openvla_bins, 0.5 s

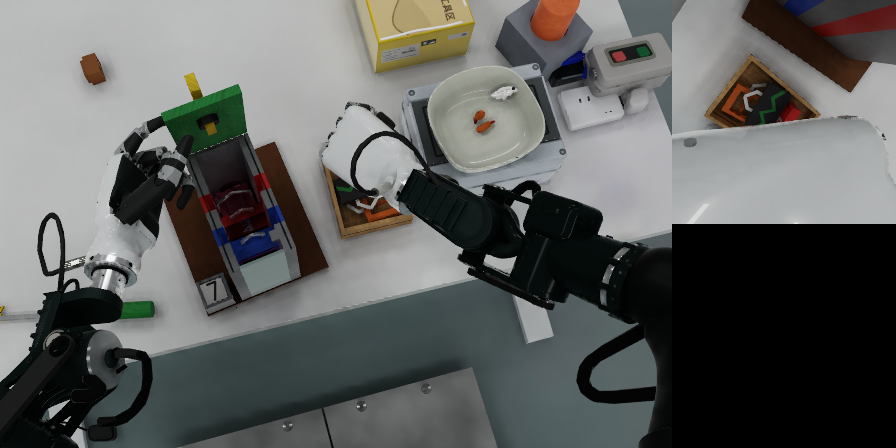R 26 -76 1054, -17 19 97, -80 -59 -3, 34, tips -27 122 160, -32 177 178, -33 125 126, -53 131 115, -72 137 105. L -165 -97 885, 58 -78 -22, -43 -52 74, 44, tips 29 111 194, 30 190 204, 39 130 153, 60 135 147, 81 139 140. Camera 1118, 0 -29 -96

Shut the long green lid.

124 137 102 138 125 68 106 128 128 128 128 128 128 128 128 128 128 128 128 128 128 128 142 164 137 177 111 135 112 128 128 128 128 128 128 128 128 128 128 128 128 128 128 128
